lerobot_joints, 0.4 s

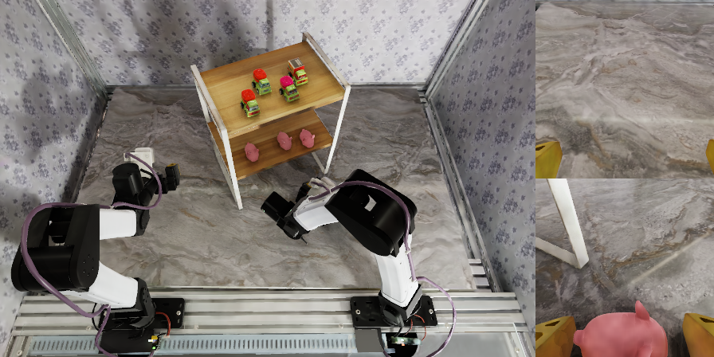R joints 49 117 51 -16 67 80, 320 -170 15, 73 -57 -38, -61 -80 2, 66. L joints 1 88 22 40 2 -1, 380 321 69, 89 3 -45, 4 -100 2, 93. Camera -112 -4 852, 50 0 -86, -1 -100 -1
{"right_j1.pos": 49.3, "right_j2.pos": 116.6, "right_j3.pos": 50.7, "right_j4.pos": -16.3, "right_j5.pos": 67.2, "right_j6.pos": 80.0, "right_grip.pos": 71, "left_j1.pos": 1.5, "left_j2.pos": 88.3, "left_j3.pos": 21.7, "left_j4.pos": 40.1, "left_j5.pos": 1.6, "left_j6.pos": -0.6, "left_grip.pos": 100}

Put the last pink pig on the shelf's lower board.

{"right_j1.pos": 50.5, "right_j2.pos": 106.7, "right_j3.pos": 49.4, "right_j4.pos": -20.3, "right_j5.pos": 64.9, "right_j6.pos": 75.5, "right_grip.pos": 72, "left_j1.pos": 1.5, "left_j2.pos": 88.3, "left_j3.pos": 21.7, "left_j4.pos": 40.1, "left_j5.pos": 1.6, "left_j6.pos": -0.6, "left_grip.pos": 100}
